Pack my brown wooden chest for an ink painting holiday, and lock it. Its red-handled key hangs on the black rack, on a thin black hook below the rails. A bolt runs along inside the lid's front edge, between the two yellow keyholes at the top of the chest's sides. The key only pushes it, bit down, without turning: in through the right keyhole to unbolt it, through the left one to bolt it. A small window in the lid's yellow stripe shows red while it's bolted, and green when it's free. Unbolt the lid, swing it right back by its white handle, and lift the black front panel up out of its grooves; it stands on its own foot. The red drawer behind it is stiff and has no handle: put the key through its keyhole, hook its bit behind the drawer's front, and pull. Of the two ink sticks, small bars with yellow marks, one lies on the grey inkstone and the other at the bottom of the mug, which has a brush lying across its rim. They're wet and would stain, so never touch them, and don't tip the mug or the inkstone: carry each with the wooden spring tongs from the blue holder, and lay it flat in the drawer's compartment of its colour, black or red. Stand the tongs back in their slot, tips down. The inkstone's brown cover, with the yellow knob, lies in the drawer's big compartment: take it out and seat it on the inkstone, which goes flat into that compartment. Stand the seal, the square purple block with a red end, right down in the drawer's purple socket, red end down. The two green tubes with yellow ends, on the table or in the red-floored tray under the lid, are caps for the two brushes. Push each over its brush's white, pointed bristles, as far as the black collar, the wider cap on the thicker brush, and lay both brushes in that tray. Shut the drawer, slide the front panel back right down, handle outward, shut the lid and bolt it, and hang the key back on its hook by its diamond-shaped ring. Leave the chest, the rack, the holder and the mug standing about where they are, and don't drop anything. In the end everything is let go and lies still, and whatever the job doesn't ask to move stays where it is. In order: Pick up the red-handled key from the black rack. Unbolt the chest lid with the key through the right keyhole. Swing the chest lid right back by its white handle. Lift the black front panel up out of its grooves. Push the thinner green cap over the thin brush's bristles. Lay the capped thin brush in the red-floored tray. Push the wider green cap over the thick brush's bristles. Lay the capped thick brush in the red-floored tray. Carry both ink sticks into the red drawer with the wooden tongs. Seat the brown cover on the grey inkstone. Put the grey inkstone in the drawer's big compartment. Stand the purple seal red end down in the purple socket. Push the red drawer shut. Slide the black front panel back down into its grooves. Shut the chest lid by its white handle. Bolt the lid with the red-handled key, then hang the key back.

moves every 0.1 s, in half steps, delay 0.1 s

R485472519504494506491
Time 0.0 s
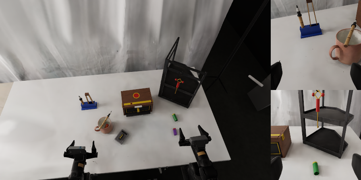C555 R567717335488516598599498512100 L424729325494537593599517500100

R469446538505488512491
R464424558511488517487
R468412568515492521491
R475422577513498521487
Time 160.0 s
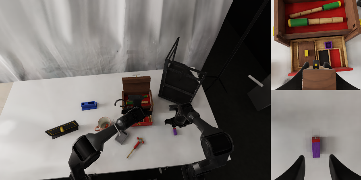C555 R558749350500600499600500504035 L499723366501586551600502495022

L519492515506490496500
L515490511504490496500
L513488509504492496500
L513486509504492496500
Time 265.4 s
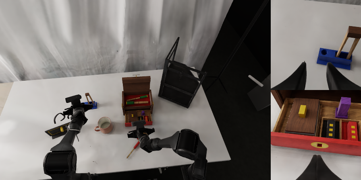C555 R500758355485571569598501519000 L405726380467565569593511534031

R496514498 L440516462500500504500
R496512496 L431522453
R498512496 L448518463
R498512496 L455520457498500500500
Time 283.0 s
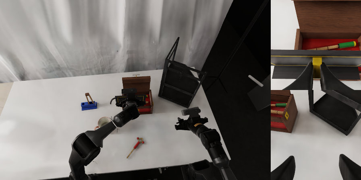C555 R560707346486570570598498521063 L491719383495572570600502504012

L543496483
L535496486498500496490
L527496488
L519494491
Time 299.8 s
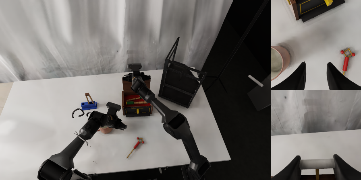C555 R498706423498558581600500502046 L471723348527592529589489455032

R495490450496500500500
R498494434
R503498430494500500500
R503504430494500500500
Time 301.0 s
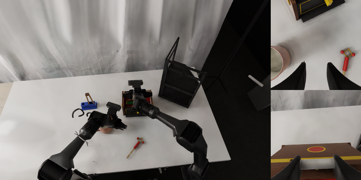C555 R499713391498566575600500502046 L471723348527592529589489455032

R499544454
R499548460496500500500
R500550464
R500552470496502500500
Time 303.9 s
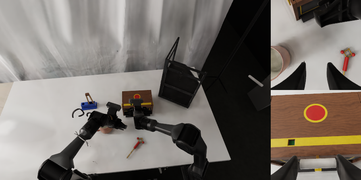C555 R498738378498571571600501502069 L471723348527592529589489455032

R506500502
R506500502
R504502500
hold
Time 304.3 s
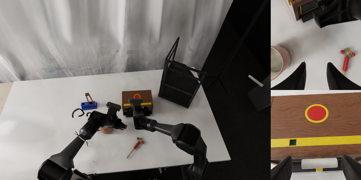C555 R499737378498571571600500502070 L471723348527592529589489455032

R503480478
R505458458
R505458460
R530454470496500500500
R555456480494502498500
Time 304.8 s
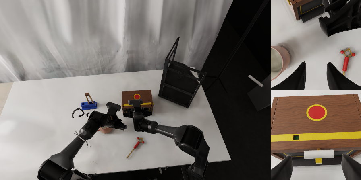C555 R499732373498571570600500503070 L471723348527592529589489455032

R563460486492502497500
R575464493492504497500
R582468495492502497500
R586470496490502497500
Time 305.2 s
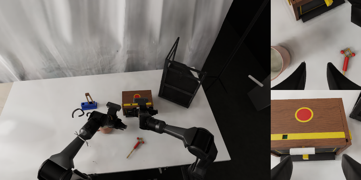C555 R509726371500574567600498502070 L471723348527592529589489455032

R589470492490500497500 L519518491492506503500
R587470488492498499500 L537536482484512505500
R587472486492496499500 L552550477478516507500
R584472479494496500500 L556556472475516508500
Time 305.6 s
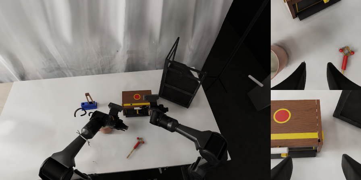C555 R524721370502577563600496502070 L475727346526594523587488452032

R582472475494494502500 L556556468475518508500
R578472473496494504500 L554556467475518508500
R576474469498492504500 L553558461475518508500
R573474463500490504500 L553560457473518510500
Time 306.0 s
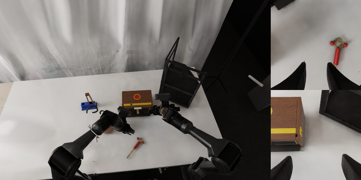C555 R537716366500580560600496504070 L483736341524597509583485446032

R564476464502490504500 L549554457475518510500
R557476462506490506500 L547556455475518510500
R553476459508488507500 L545558449475518512500
R549478461508488507500 L541556449477518513500
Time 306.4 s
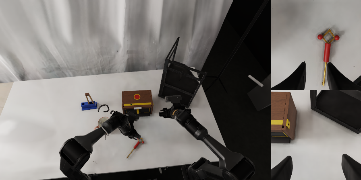C555 R548713359496580560600498509070 L491746334519598495578482441032

R543480461512488505500 L528536466483512509500
R537482462514488503500 L513518481490506505500
R530482466514490503500 L507506492496504502500
R522484475512492503500 L504504494
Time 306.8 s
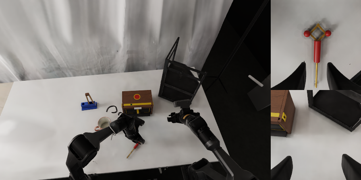C555 R555710352492577563599499515070 L494750330516598488576480438032

R515486481512494503500 L502504496
R511488483514494503500 L502504496
R511490485514494503500 L502502496
R509490487512496503500
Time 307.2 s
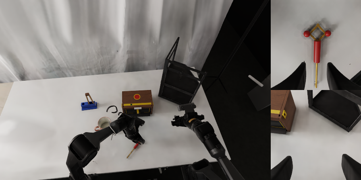C555 R558709349489575566598498519070 L494750330515598488576480438032

R507490488512496503500
R507488488512496503500
R509490489512496503500
R505490492510498503500
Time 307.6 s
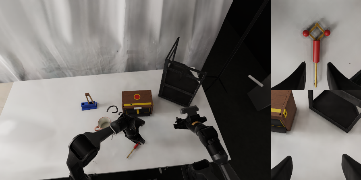C555 R560708346487572568598497521070 L494750330515598487576480438032

R502492498508500503500
R500492502508500503500
R502494502506502502500
R502494504506502502500
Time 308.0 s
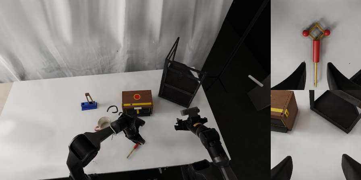C555 R560708345486572568598497522070 L494750330515598487576480438032

R502494504506502502500
R502494504506502502500
R500496502
hold
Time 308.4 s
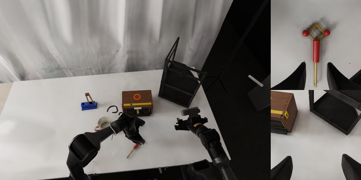C555 R560707346486570570598498521070 L494750330515598487576480438032

hold
hold
hold
L504526498
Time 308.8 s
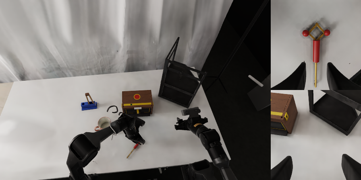C555 R560707346487569571598498520070 L494750330515598487576480438032

L508546495
L508558493
L506544496
L504538496
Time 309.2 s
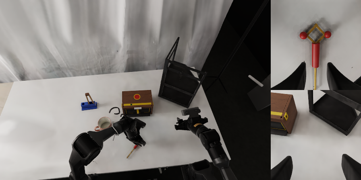C555 R560707346487569571598498521070 L495757329514598486575480437032

L504534496
L502534496
L500532496
L500528496
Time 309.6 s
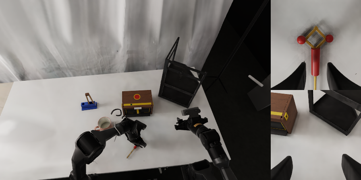C555 R560707346487569571598498521070 L496761328515598486575480437032

L500526496
L500524496
L500524498
L498520498
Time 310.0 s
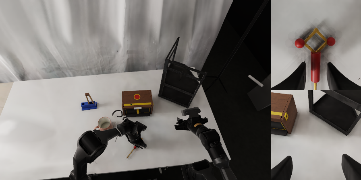C555 R560707346487569571598498521070 L497764328515598486575480437032

L498514498
L496510498
L496508498
L496508498
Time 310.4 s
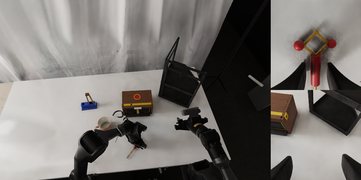C555 R560707346487569571598498521070 L497765328515598487575480437032

L496506498
L496506498
hold
hold
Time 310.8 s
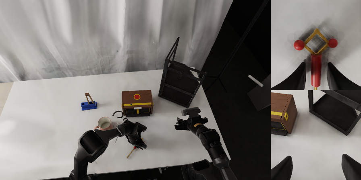C555 R560707346487569571598498521070 L497766327515598487576480438032

L498502500500500500468
L498502500500500500468
L498500500500500500483
L500500500500500500486
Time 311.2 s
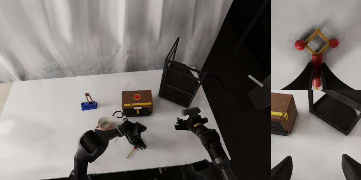C555 R560707346487569571598498521070 L497766327515598487575480438014

L500500500500500500487
L500500500500500500487
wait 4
L498478500
L498454500
L490432499500496500490
L484414501500492500490
L452402495502478502490
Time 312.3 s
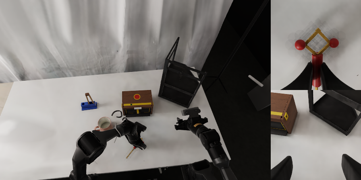C555 R560707346487569571598498521070 L496760326515598486576480438014

L423396489502466504490
L401404484502456506490
L393420477499454508490
L409442486499450508490
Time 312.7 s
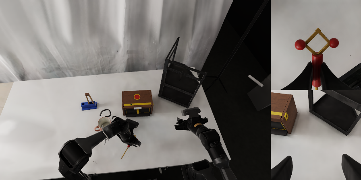C555 R560707346487569571598498521070 L483744324516598490587481454014

L424456495500448506490
L441470508500448506490
L451478517500448506490
L458486525500448506490
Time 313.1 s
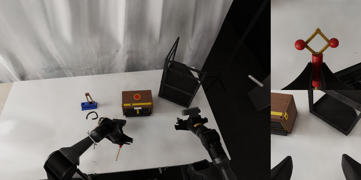C555 R560707346487569571598498521070 L474740324516599494596483477014

L464488532502446506490
L468490536502446504490
L469492538504446504490
L471492540504448504490
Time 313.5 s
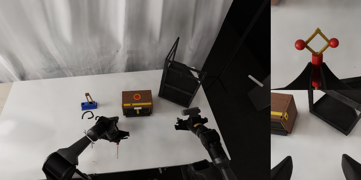C555 R560707346487569571598498521070 L468740329514599497599487509014

L473492544504448502490
L475492548506446502490
L475492550506446502490
L475492552506446500490
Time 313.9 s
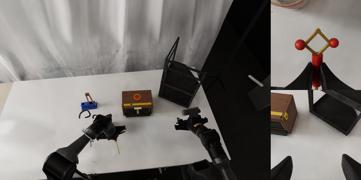C555 R560707346487569571598498521070 L464740334512599501592489536014

L473492552506446500490
L471492550506446500490
L471492548506446500490
L469490548506446500490
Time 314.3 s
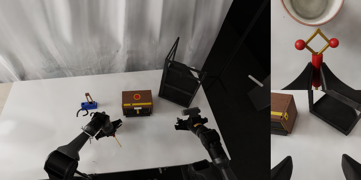C555 R560707346487569571598498521070 L459740340510599506578489561014

L469490548508446501490
L469490552508446501490
L468490554508448499490
L470490562508448499490
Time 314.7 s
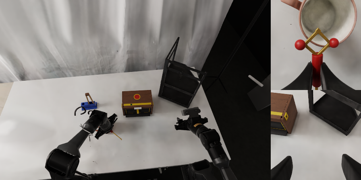C555 R560707346487569571598498521070 L454740346508599510558488581014

L470488566508446499490
L471488580508446499490
L472488590508446499490
L478490597508454499490
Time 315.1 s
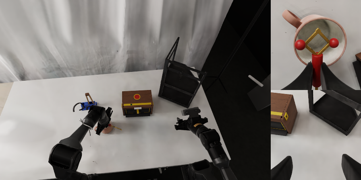C555 R560707346487569571598498521070 L450740357505599514532485594014

L482492597508460499490
L484492593506466498490
L486492567504474500490
L484494555504478500490
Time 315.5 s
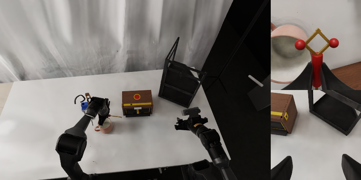C555 R560707346487569571598498521070 L449741372504598518514481597014

L483496547502480502490
L483496547502482502490
L483496541502484502490
L486494535502488502490
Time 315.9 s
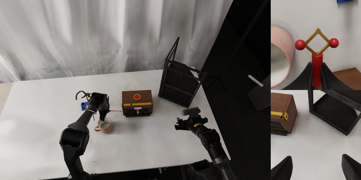C555 R560707346487569571598498521070 L448742379503598519505481598014

L486492529502488502490
L486490525502490502490
L487492521502490502490
L487492521502490502490
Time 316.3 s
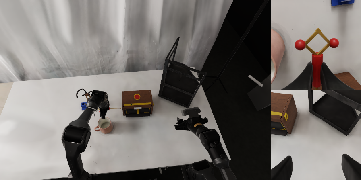C555 R560707346487569571598498521070 L447743382502598520501480598014

L487492521502490502490
L489490517502492502490
L489488511
L490488507
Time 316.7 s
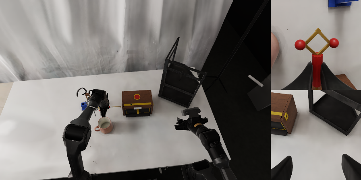C555 R560707346487569571598498521070 L447744384502598520498480598014

L490488505
L490488505
L492492505
L494494504
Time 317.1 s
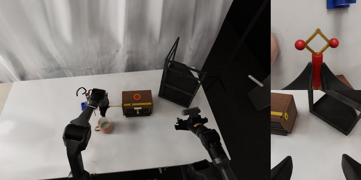C555 R560707346487569571598498521070 L446743385501598521498479598014

L498498502
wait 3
L504500498
L508500497
L510500497500502500490
